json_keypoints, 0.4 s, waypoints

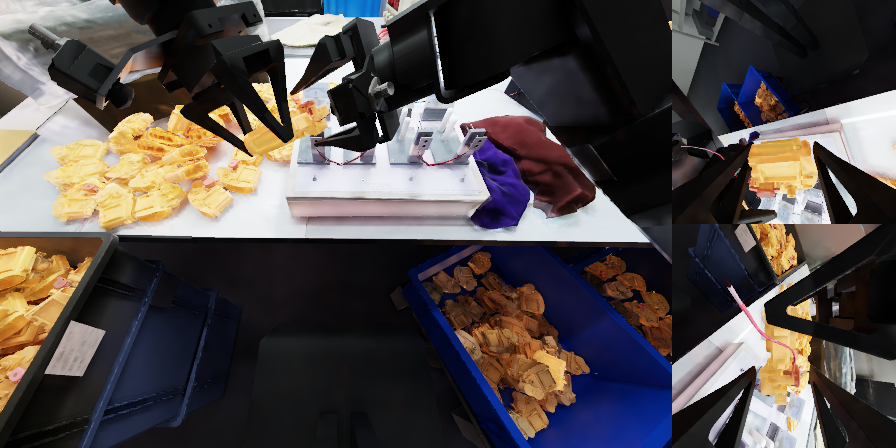R 464 55 775, 16 84 -52, 45 40 80, 59. L 419 105 779, -36 -45 -81, 34 75 -57, 66. Base. Camera 219 27 935, 50 0 -86, 0 -100 0
{"right": {"points": [444.4, -45.9, 837.4, 446.4, 39.1, 744.1, 481.6, 70.8, 806.8]}, "left": {"points": [462.9, 159.1, 876.6, 433.5, 137.2, 754.5, 404.7, 72.6, 803.2]}, "base": [0.0, 0.0, 0.000]}

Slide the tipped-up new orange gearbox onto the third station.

{"right": {"points": [445.2, -45.5, 835.4, 457.1, 46.9, 757.4, 474.9, 62.7, 788.6]}, "left": {"points": [462.3, 159.2, 877.1, 430.4, 130.7, 759.9, 407.4, 79.4, 798.5]}}
